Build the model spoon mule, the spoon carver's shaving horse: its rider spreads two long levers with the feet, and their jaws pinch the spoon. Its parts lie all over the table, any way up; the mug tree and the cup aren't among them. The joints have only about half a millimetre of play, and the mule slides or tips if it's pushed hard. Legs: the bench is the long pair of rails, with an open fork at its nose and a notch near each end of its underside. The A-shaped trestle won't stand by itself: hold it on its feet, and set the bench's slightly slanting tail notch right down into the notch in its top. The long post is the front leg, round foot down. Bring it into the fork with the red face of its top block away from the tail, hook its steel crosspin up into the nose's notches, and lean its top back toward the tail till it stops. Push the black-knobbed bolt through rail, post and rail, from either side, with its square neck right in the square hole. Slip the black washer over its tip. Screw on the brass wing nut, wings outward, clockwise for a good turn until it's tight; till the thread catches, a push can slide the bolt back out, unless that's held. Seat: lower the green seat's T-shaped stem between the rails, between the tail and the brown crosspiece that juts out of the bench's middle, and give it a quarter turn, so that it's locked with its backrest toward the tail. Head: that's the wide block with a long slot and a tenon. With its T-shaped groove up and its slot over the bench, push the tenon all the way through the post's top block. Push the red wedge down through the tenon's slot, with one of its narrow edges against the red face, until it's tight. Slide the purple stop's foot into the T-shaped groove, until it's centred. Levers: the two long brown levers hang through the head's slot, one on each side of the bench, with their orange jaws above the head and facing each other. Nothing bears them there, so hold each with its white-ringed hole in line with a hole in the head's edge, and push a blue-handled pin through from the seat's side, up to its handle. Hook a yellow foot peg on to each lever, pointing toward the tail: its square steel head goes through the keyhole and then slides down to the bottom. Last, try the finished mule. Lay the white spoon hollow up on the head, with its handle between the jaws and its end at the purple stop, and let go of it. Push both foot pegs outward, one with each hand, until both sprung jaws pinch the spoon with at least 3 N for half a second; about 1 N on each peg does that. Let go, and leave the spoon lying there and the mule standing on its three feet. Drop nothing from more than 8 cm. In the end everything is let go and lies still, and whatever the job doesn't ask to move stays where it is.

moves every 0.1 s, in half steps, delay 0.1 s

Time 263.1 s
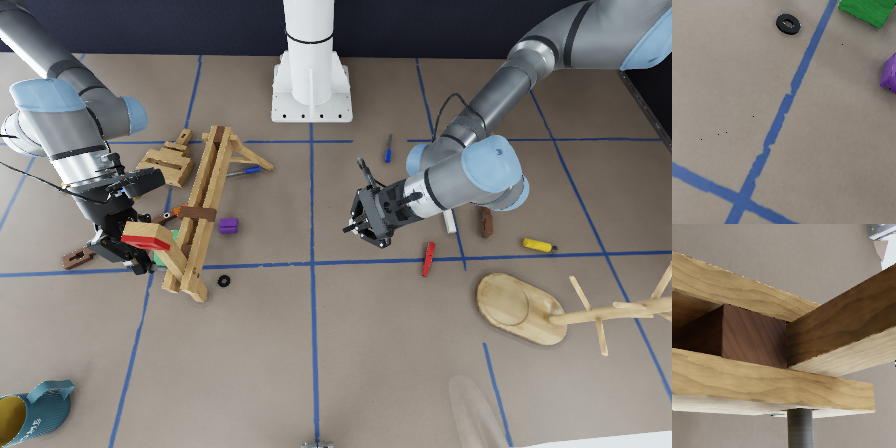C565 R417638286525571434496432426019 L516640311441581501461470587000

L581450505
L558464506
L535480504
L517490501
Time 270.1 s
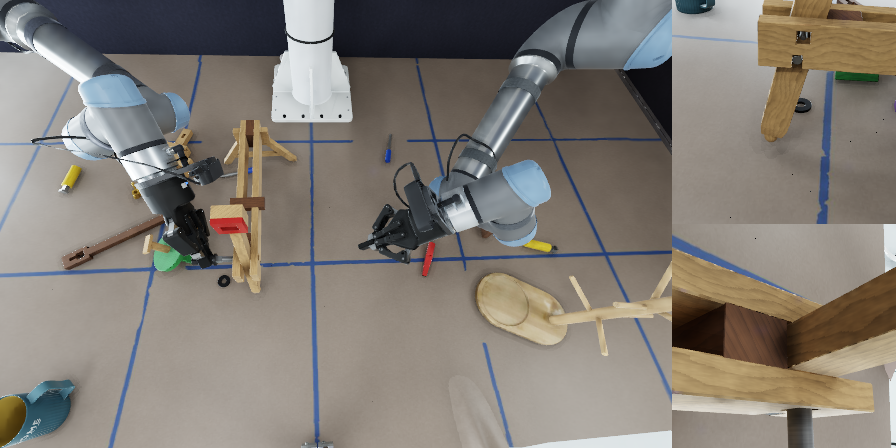C565 R448636290534568436508430430018 L523640301421560485481500598000

R531502505
R535502506
R539502505
R533502505
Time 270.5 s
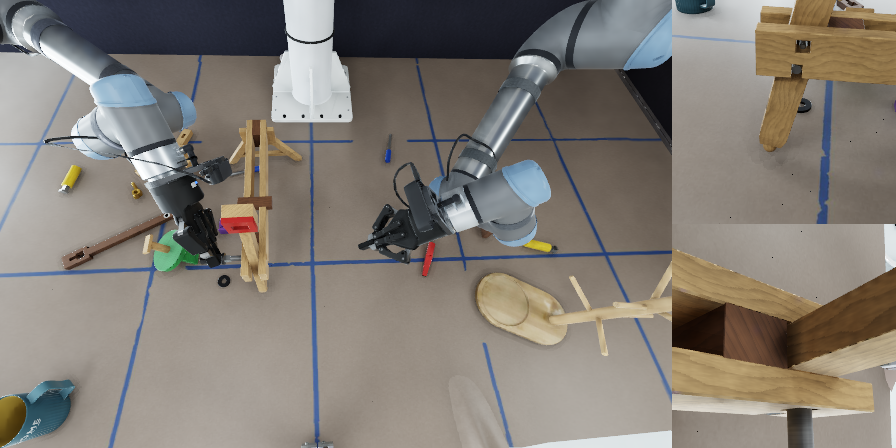C565 R452636290534568436508430430018 L523640301421560485481500598000

R535502504
R539502505
R531502505
R535502506500498500490
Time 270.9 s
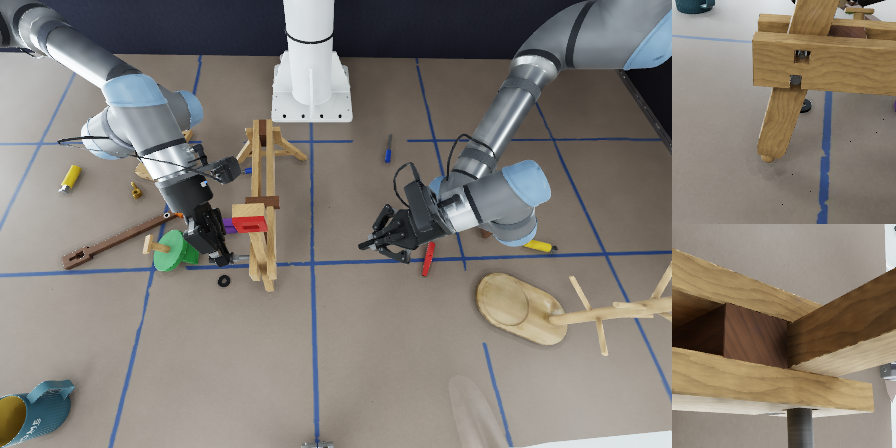C565 R456636290534568436508430430018 L523640301421560485481500598000

R539504505
R531504505
R535502506
R539502505
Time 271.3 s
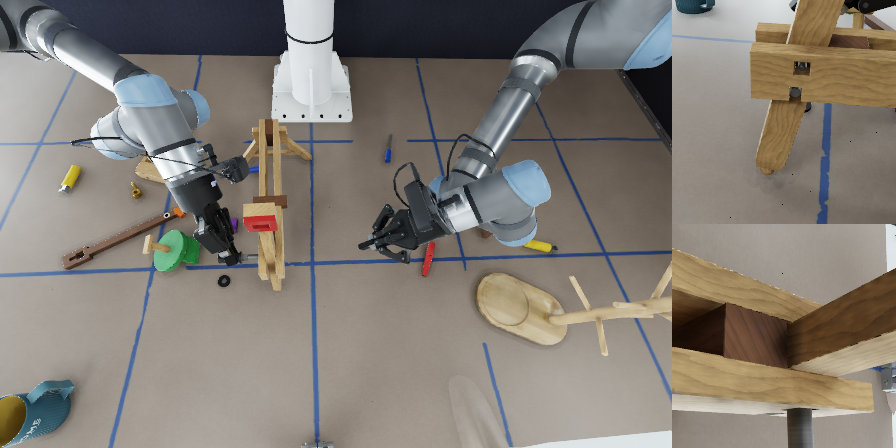C565 R460636291534568436509429430019 L523640301421560485481500598000

R533502505
R537502506
R539502505
R531502505
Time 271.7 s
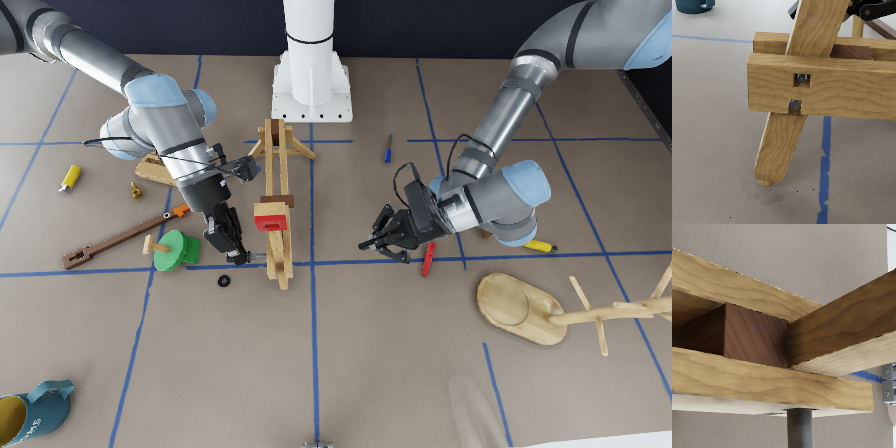C565 R464636291534568436509429430019 L523640301421560485481500598000

R535502506
R539502505
R531502505
R535502506
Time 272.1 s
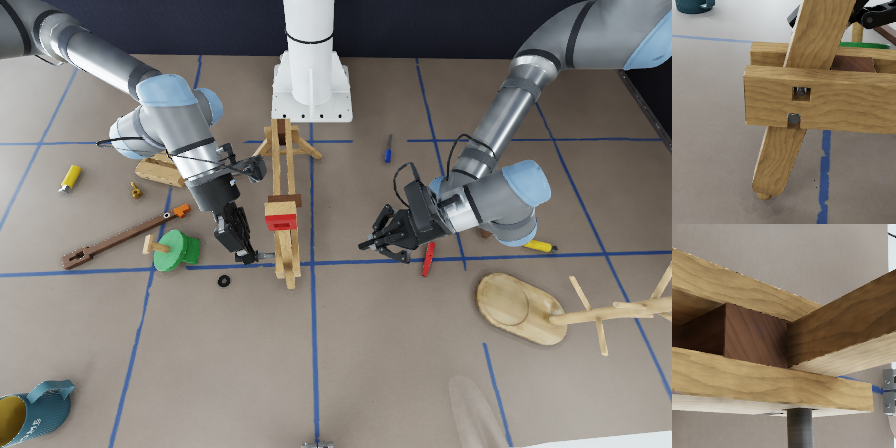C565 R468636292534568436509429430019 L523640301421560485481500598000

R539502505
R533502505
R537502506
R539502505
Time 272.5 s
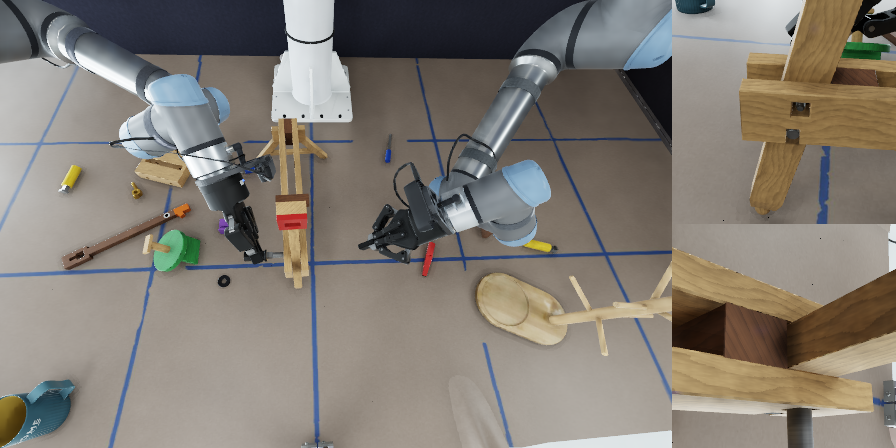C565 R472636292534568436509429430019 L523640301421560485481500598000

R531502505
R535502506
R535502506
R533502505500498500490
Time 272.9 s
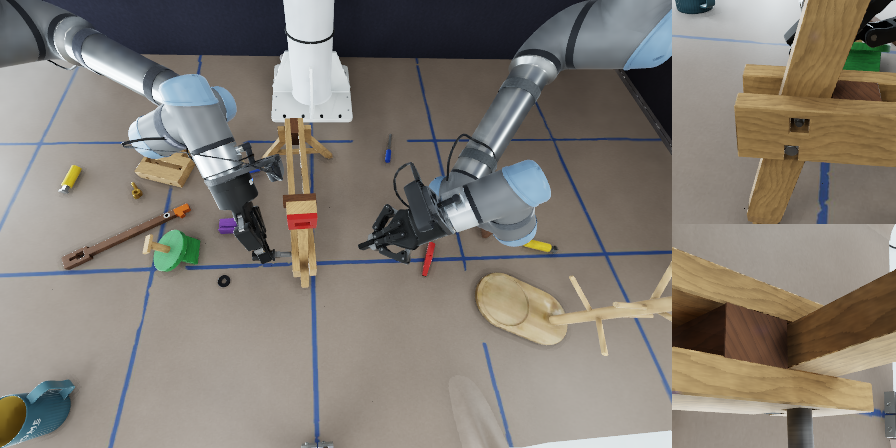C565 R476636293534568436509429430019 L523640301421560485481500598000

R533502505
R533502505
R533502505
R533502505
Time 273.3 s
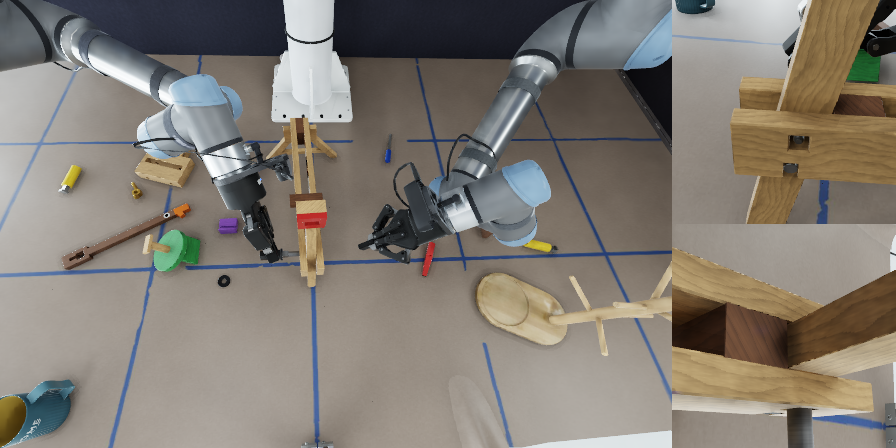C565 R480636293535568436509429430019 L523640301421560485481500598000

R531502505
R528502504
R526504505
R524504503
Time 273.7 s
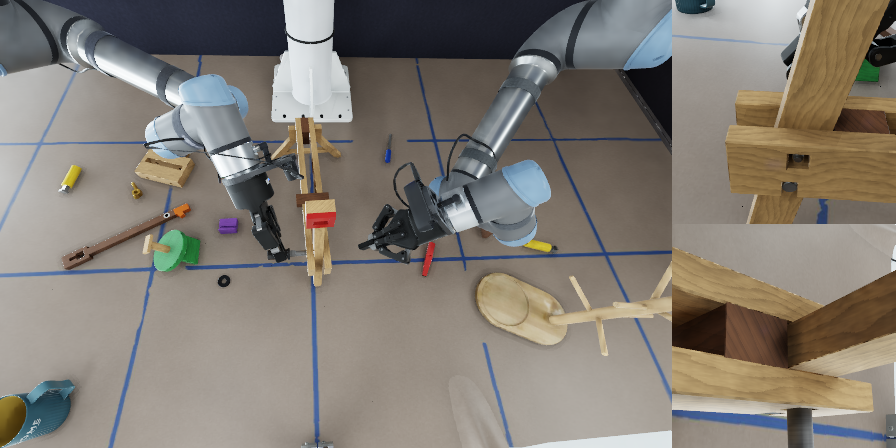C565 R484637293535568436510429430019 L523640301421560485481500598000

R522504504
R520504503
R518504503
R516504504
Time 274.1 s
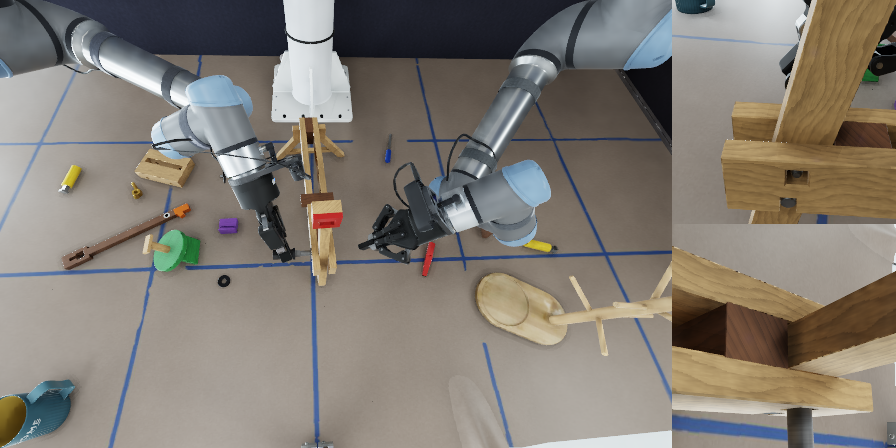C565 R486637294535568436510429430019 L523640301421560485481500598000

R513504502
R513504502
R511504503
R511504503
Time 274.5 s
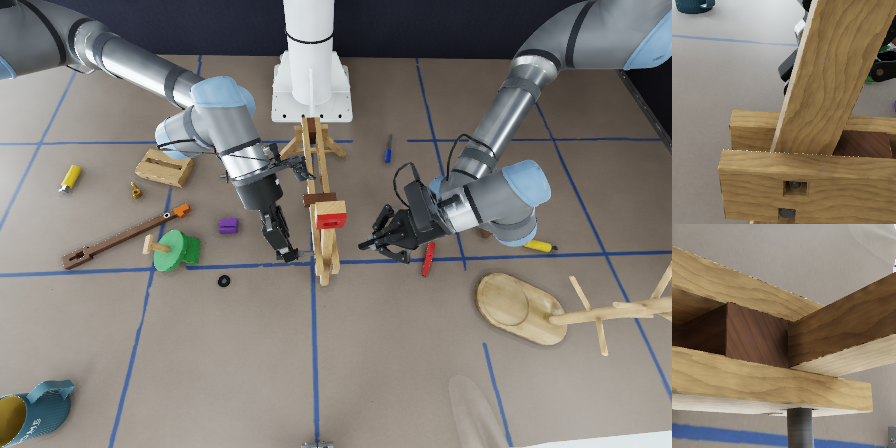C565 R487637294535568436510429430019 L523640301421560485481500598000

R511502503
R511502503
R511502503
R511502503
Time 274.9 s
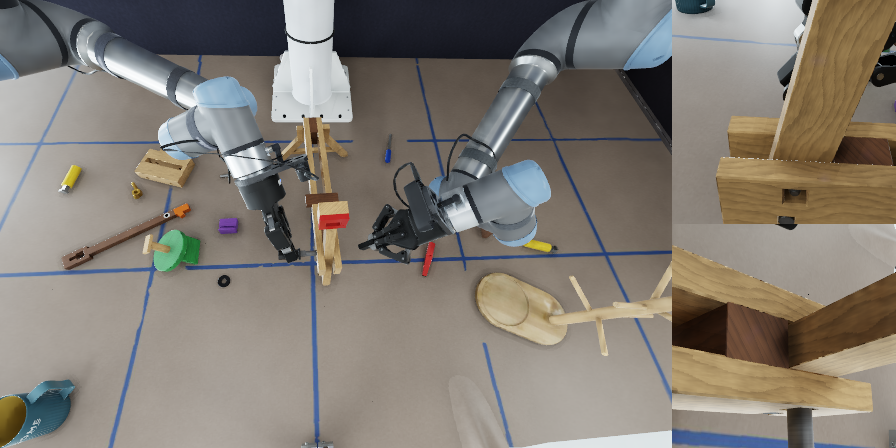C565 R488638294535568436510429430019 L523640301421560485481500598000

R509504503
R509504503
R509504502
R509502502
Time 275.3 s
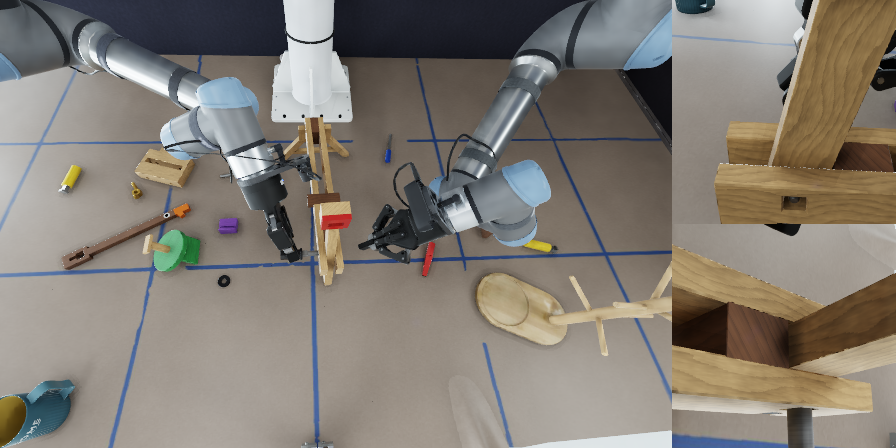C565 R489638294535568436510429430019 L523640301421560485481500598000

R511502501
R511502503
R509502503
R507502502
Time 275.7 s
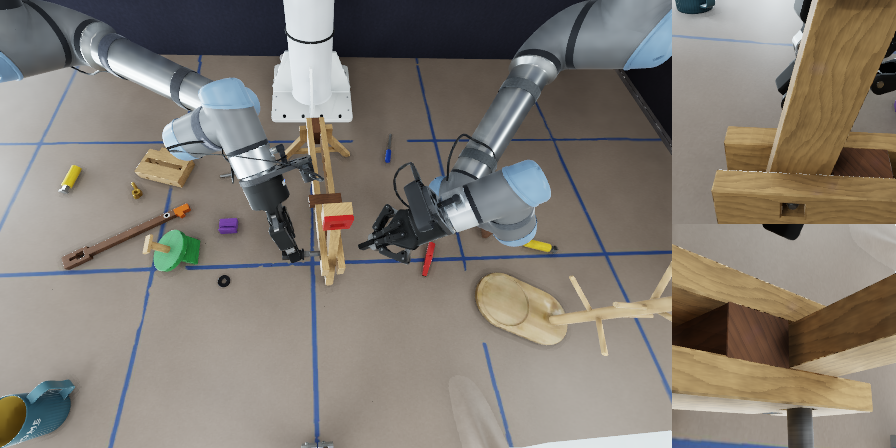C565 R490638294535568436510429430019 L523640301421560485481500598000

R505502503
R503500503
R502500501
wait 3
R500502500501498498490 L495500497500502500520
R500504500501498496490 L489502497500504500520
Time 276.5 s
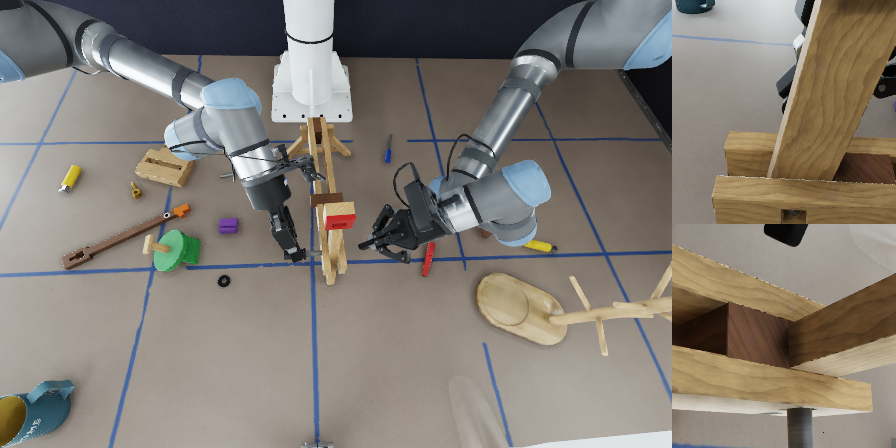C565 R491638294535568436510429430019 L523640301421560485481500598000

R500506500502498493490 L484502494500506500520
R497506497502498493490 L479500492500508500520
R494508495500500494490 L479500492500508500513
R494506493 L478500490500508500500
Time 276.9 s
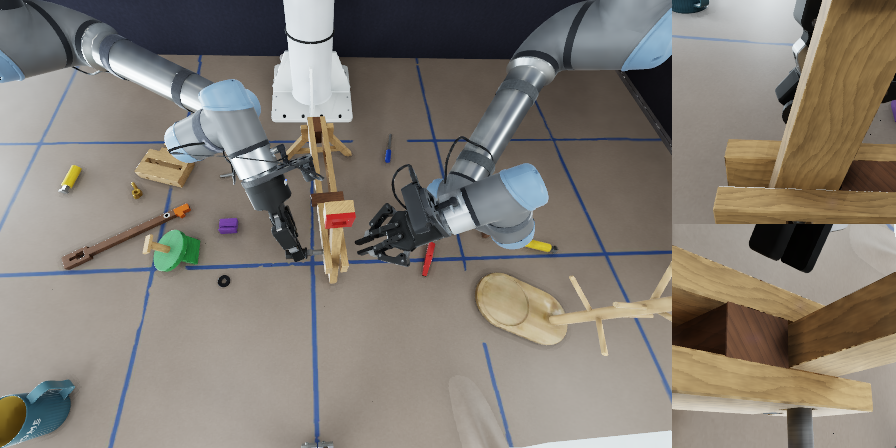C565 R492639295538568437509430429019 L521640301421560487483500599020

R494506495501500496490 L480498489500506500500
R494504495 L482498489
R494504495501500496490 L485498490498506501500
R494504495 L485498492
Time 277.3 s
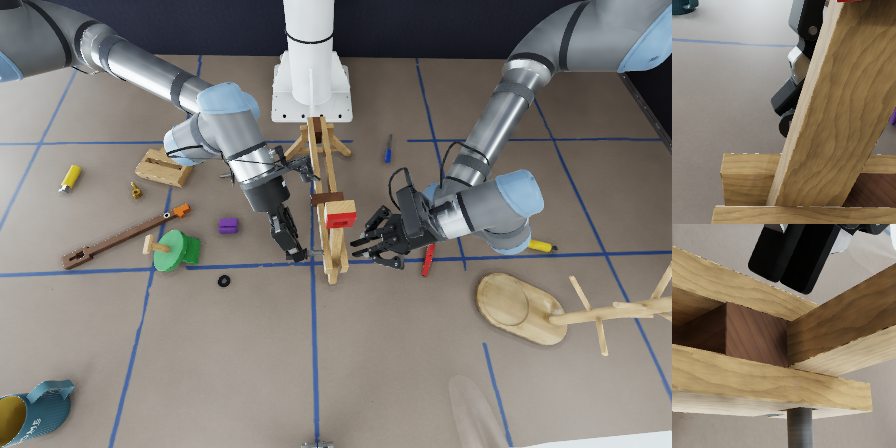C565 R492639294539567437507430429019 L519641300421560489486499599020

R494502495 L486496494
R494502495 L488496495
R495502497 L491496497
R496502499 L491496497
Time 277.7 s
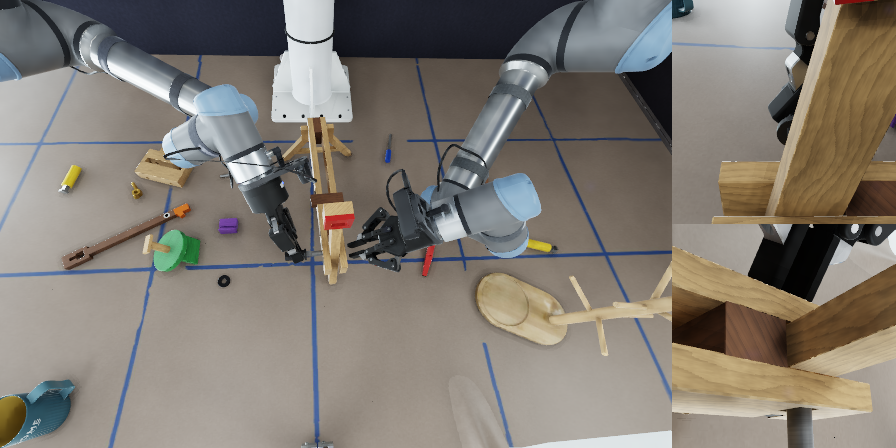C565 R491639294540567437506430429019 L517641299421560490488500599020

L491498497
L489498497
L491498498
R502500501511500503490 L494498500
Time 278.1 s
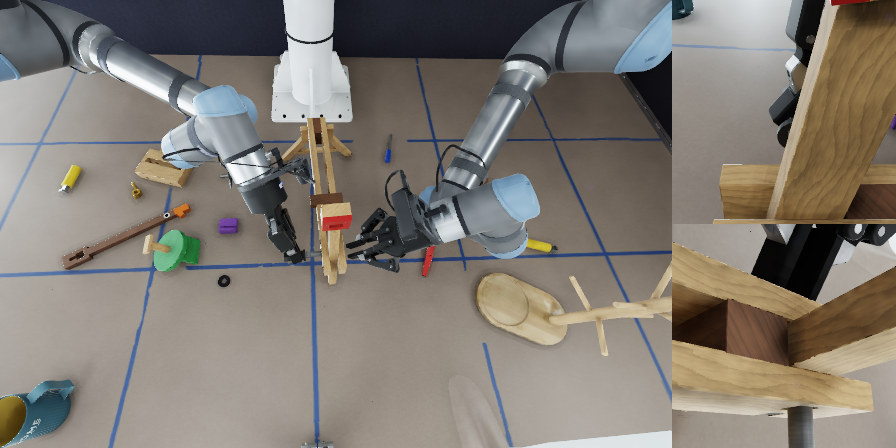C565 R491640294540567437506430429019 L516641299421560490488500599020

R502500501522500504490 L494498500
R505500503533500505490 L496500501
R507498502537500506490 L496500501
R507498502517500501490 L496500501
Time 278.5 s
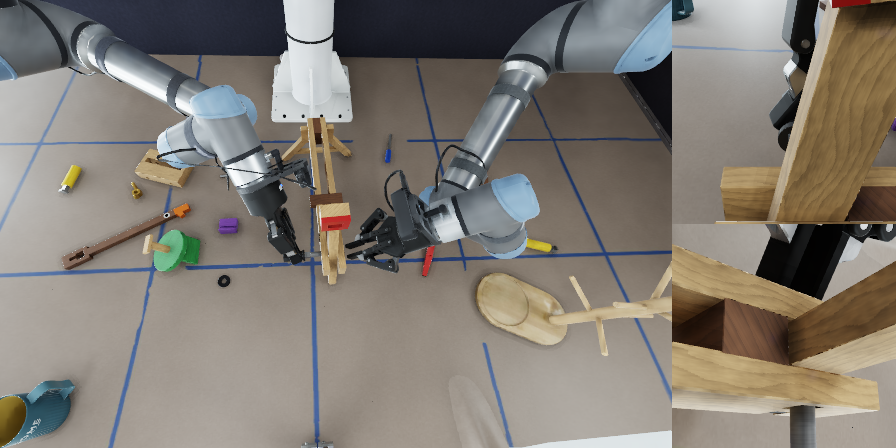C565 R491640294539572442507435424018 L516640298421560490488500599020

R507496502493500498490
R508494500469500495490
R508494500452500493490
R509496502445498491490
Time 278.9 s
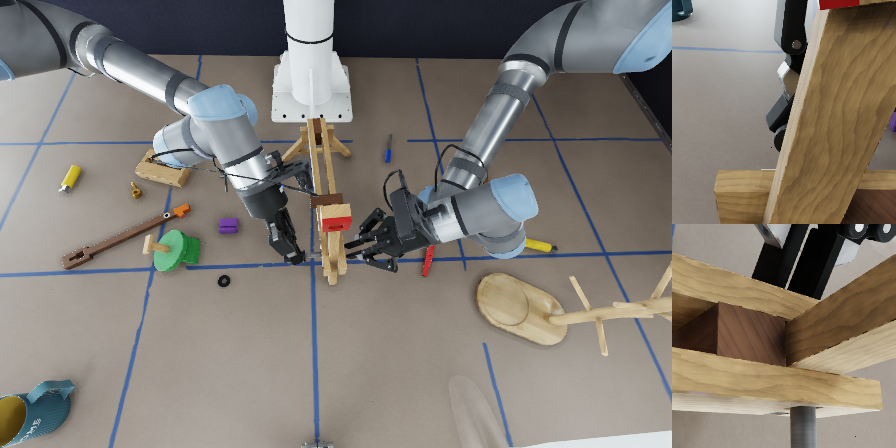C565 R491640293539572443507436424018 L516640299421560490488500599020

R509494502443500492490
R507496504469500495490
R508498506498500499490
R508500506526500503490
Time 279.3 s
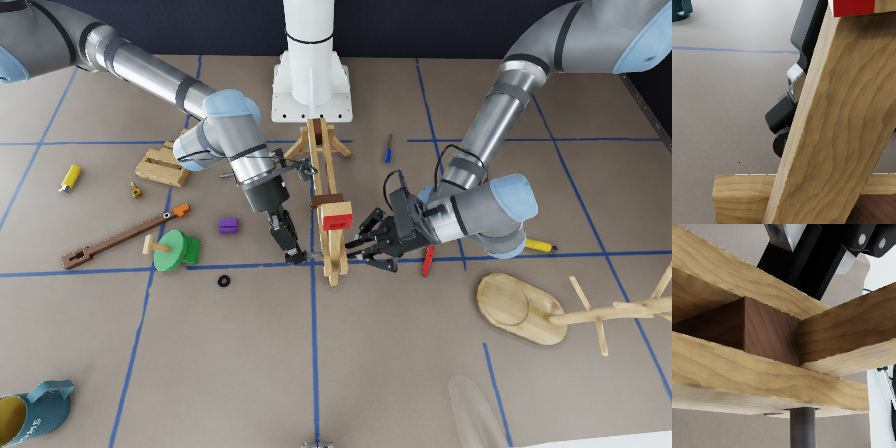C565 R492640293540558429505422438018 L516640299421560490488500599020

R509500508545498505490
R508498506547500505490
R508498506545500505490
R507496504517500501490
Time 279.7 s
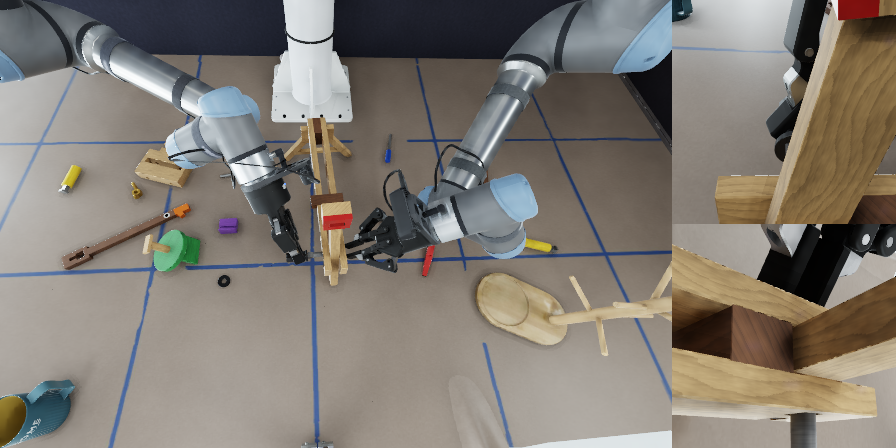C565 R492640294539568438507431428018 L516640299421560490488500599020

R507494502489500497490
R507494502482500497490
R507496502482500497490
R506498505489498497490
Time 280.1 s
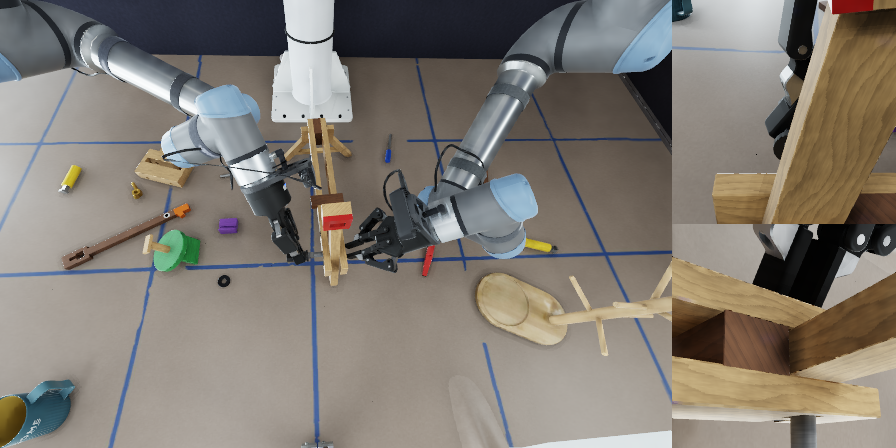C565 R492640294539570440507432427018 L516640299421560490488500599020

R505498503493498498490
R505498503
R505498503
R505498503
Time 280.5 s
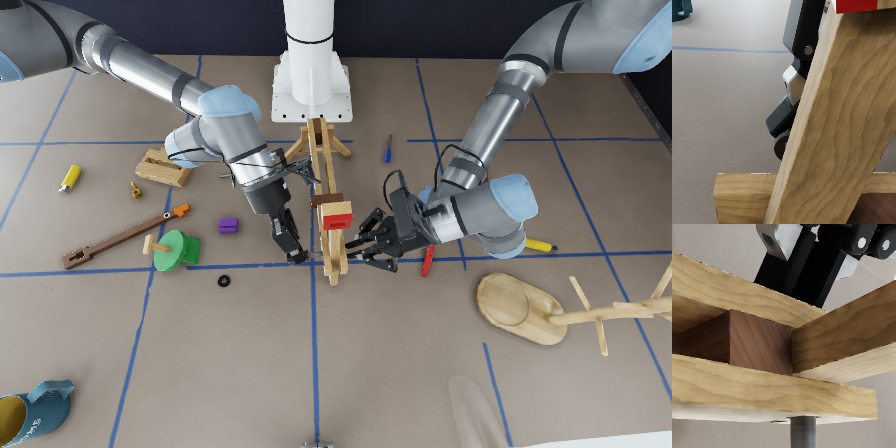C565 R492640294540567437507430429018 L516640299421560490488500599020

R505498503
R503500503
hold
hold
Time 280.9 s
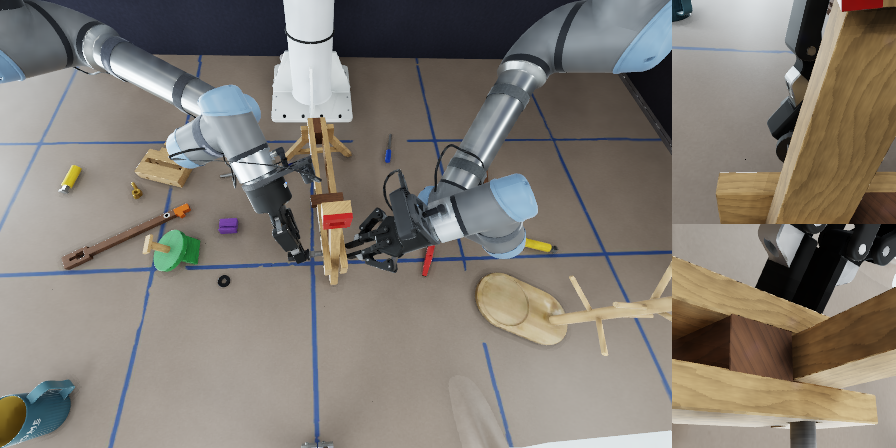C565 R493640294540566437507429430018 L516640299421560490488500599020

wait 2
R502500499511500501490
R504500501520500503490
R506498500528502504490
R506498498531502505490
R508496498513502502490
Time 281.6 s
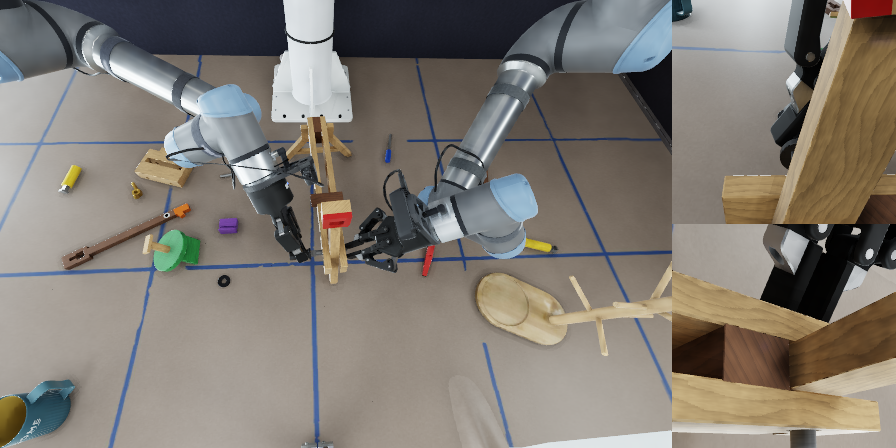C565 R494640295540571442507434425018 L516640299421560490488500599020

R508496498494502500490
R507496496472500496490
R509496495458500494490
R508498498454500493490
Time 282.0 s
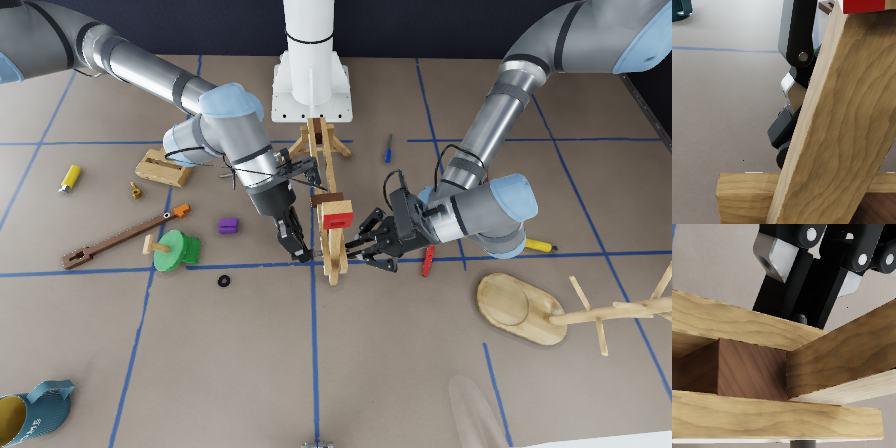C565 R495640294539571442507435425018 L516640299421560490488500599020

R506498498454500493490
R504498499476500497490
R502500501500500500490
R503502503522500504490
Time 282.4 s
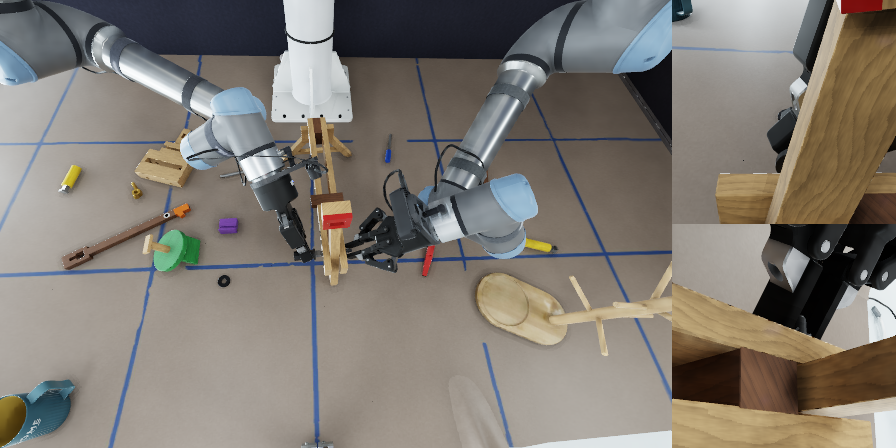C565 R496639294541559431505423437018 L516640299421560490488500599020

R503502503535500506490
R504498501531500505490
R504498499522502504490
R504498499507502502490
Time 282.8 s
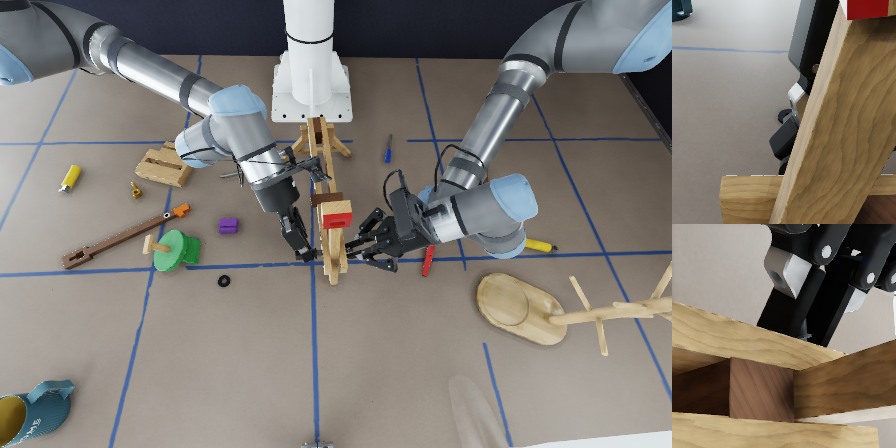C565 R497640295540567438507430429018 L516640299421560490488500599020

R503496497496502499490
R503496497487500498490
R503498497480500497490
R504500499487500498490
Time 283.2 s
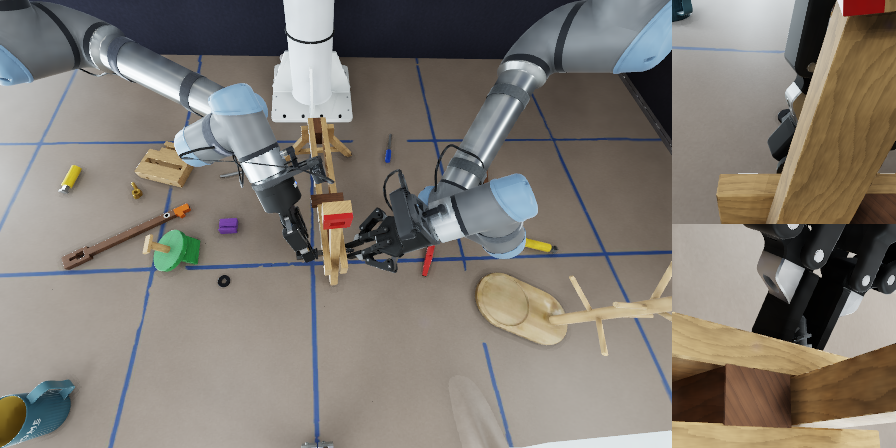C565 R497640295540568438507430428018 L516640299421560490488500599020

R504500501496500499490
hold
R502502501506500500490
R502500499506500500490
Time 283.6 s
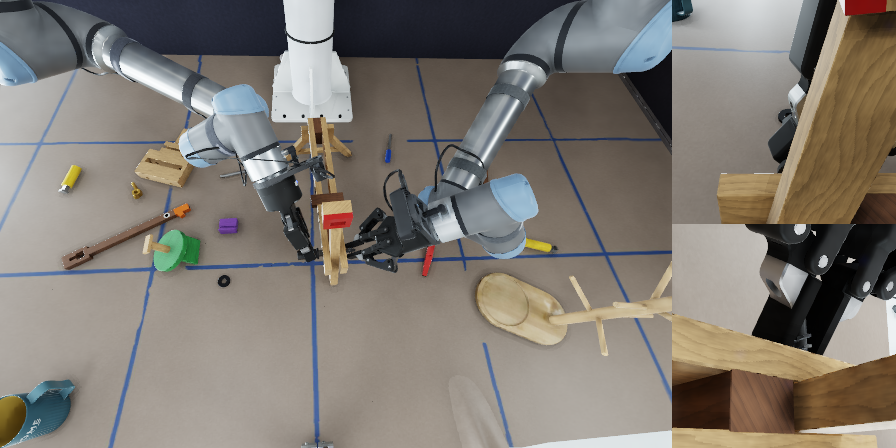C565 R498640295540565436506428431018 L516640299421560490488500599020

hold
R499498496
R499498496
R499498496
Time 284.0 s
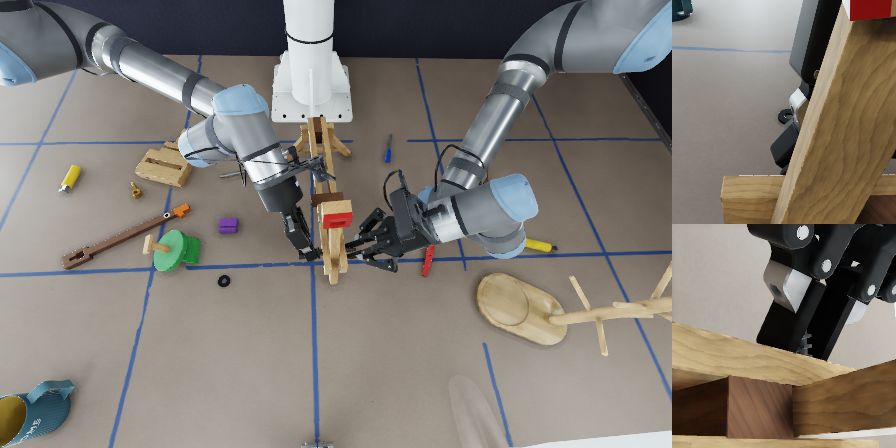C565 R498640295540567437506430429018 L516640299421560490488500599020

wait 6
R502500501
R504500501
R507502502
R507502502
R509502503
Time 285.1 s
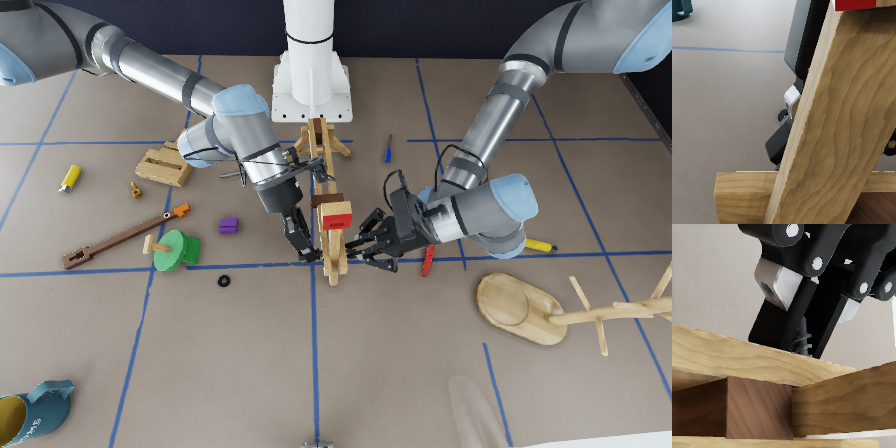C565 R498639294540567437506429429018 L516640299421560490488500599020

R509502503
R510502505
R512502507
R511502507
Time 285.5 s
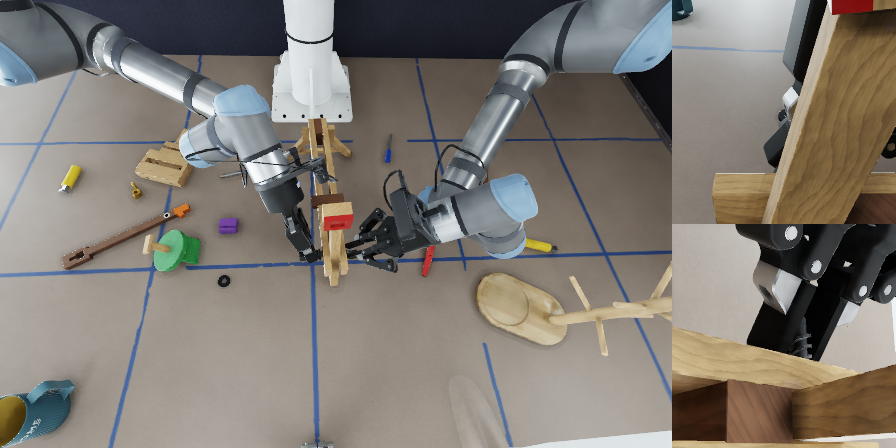C565 R499640294540567437506429429018 L516640299421560490488500599020

R510502505
R508502506
R506502507
R506502505
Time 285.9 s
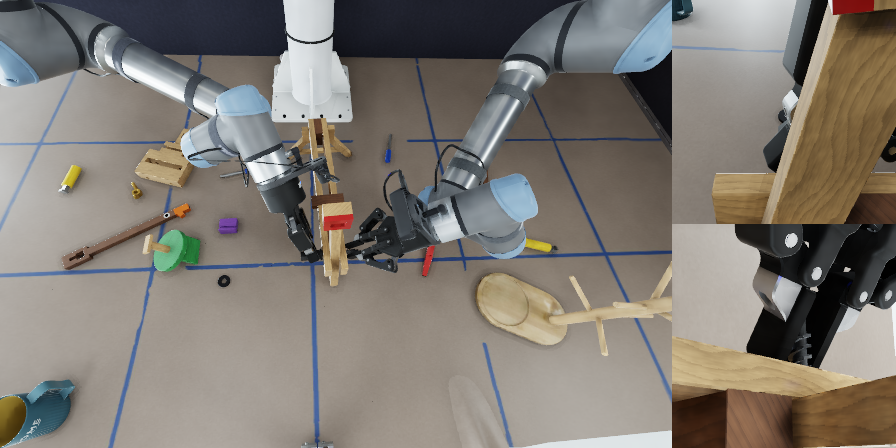C565 R499639294540566437506429430018 L516640299421560490488500599020

R504502505
R504504505
R501504504
R501502504
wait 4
L504496501
L511492501
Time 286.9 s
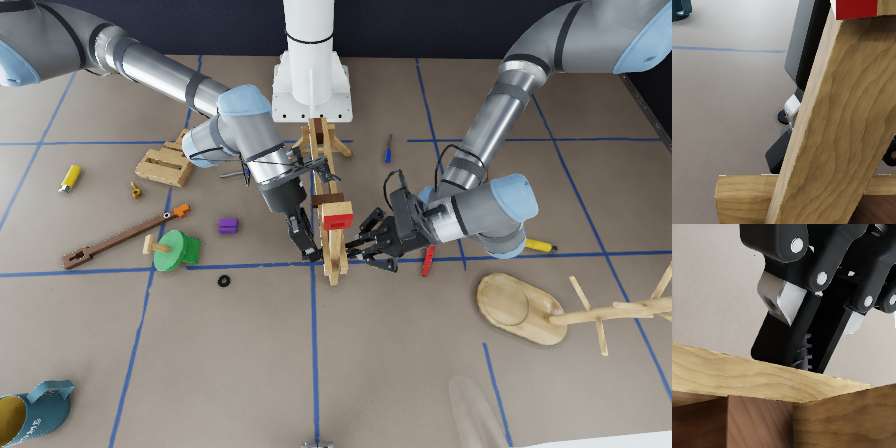C565 R500640295540567437506430429018 L516640299421560490488500599020

L519486501
L523480501
L525482501
L527482500
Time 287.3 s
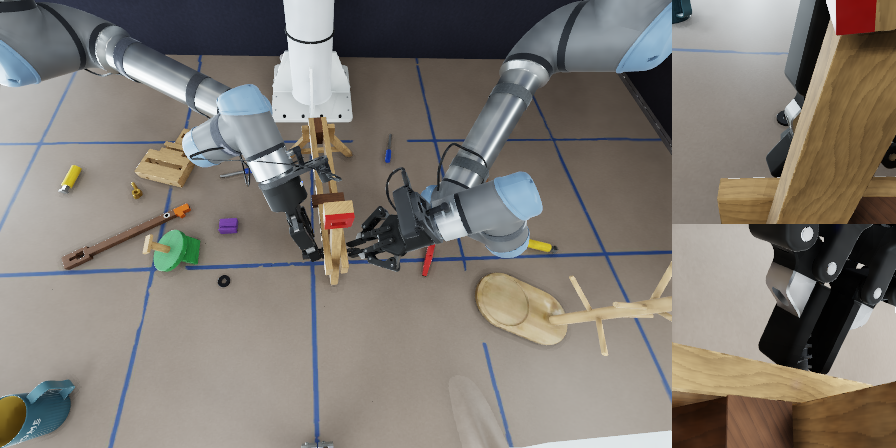C565 R500640295540567437506430429018 L517639299420560490488500599020

L525484501
L525484501
L521486502
L521488500
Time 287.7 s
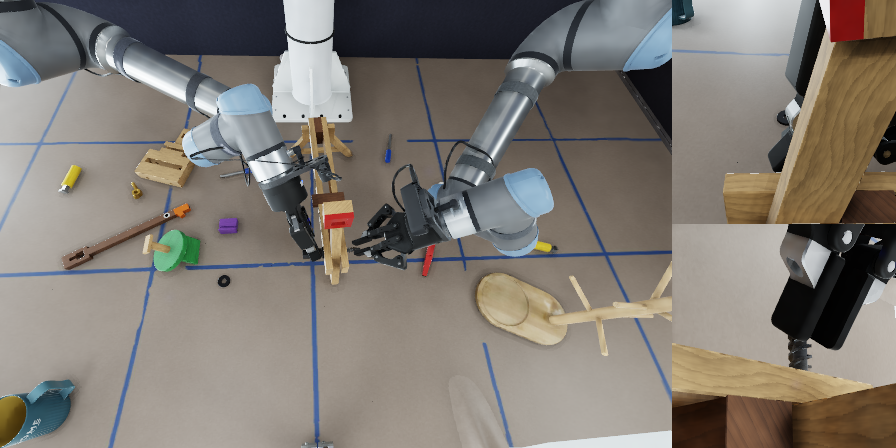C565 R500640295540567437506430429018 L520637299420560490488500599020

L519488501
L519488501
L517490501
L517490501
